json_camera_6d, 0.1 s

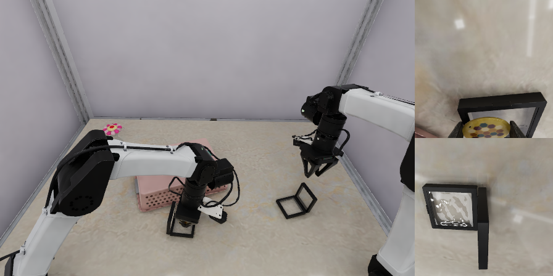R 319 106 690, -7 86 51, 96 -9 27, 34. L -61 242 689, -19 75 63, -17 60 -78, 42. Camera 650, 2 -77 -64
{"right": {"position": [0.319, 0.106, 0.690], "rotation": [-0.279, -0.506, 0.816, 0.958, -0.089, 0.273], "gripper": 0.034}, "left": {"position": [-0.061, 0.242, 0.689], "rotation": [0.966, 0.259, -0.014, -0.173, 0.604, -0.778], "gripper": 0.042}}

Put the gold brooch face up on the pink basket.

{"right": {"position": [0.319, 0.106, 0.690], "rotation": [-0.279, -0.504, 0.817, 0.958, -0.089, 0.273], "gripper": 0.034}, "left": {"position": [-0.058, 0.228, 0.682], "rotation": [0.967, 0.255, -0.016, -0.177, 0.624, -0.761], "gripper": 0.031}}
